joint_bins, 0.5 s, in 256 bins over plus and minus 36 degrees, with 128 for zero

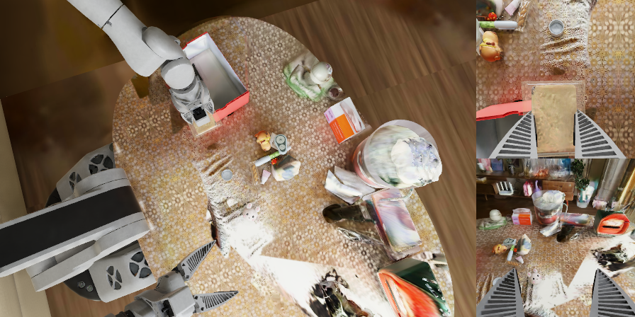R joints -107 1 11 -163 4 -56 7, 345 -280 308, 77 -2 -63, -1 -100 2, 119. L joints -34 39 121 -98 -41 44 -28, 467 151 142, 5 -9 -100, -100 -1 -5, 60. Camera 432 -170 1118, 8 14 -99, 90 -44 1

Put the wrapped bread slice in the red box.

128 128 128 128 128 128 128 253 104 157 159 145 96 97 150 126
